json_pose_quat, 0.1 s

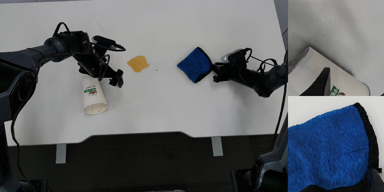R 418 -307 18, 60 47 -65, 46 -86 -20, 15. L 348 94 116, -9 -25 -96, -48 -84 26, 98. Camera 15 -14 942, 31 -2 -95, -5 -100 0
{"right": {"position": [0.418, -0.307, 0.018], "rotation": [0.189, -0.890, -0.180, -0.373], "gripper": 0.015}, "left": {"position": [0.348, 0.094, 0.116], "rotation": [0.134, 0.959, -0.251, -0.013], "gripper": 0.098}}

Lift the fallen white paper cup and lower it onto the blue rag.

{"right": {"position": [0.412, -0.307, 0.008], "rotation": [0.184, -0.899, -0.180, -0.355], "gripper": 0.014}, "left": {"position": [0.333, 0.108, 0.128], "rotation": [0.036, 0.993, -0.109, 0.012], "gripper": 0.100}}
